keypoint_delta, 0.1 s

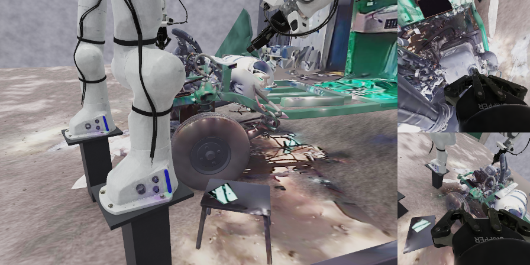R 202 24 989, -58 57 58, 42 -40 82, 55. L -238 74 1675, 1 100 0, -98 1 21, 4. Camera 761, 0 35 93, 100 0 0

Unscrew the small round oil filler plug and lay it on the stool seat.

R513512526472457517499467516 L503498502500499495492500505
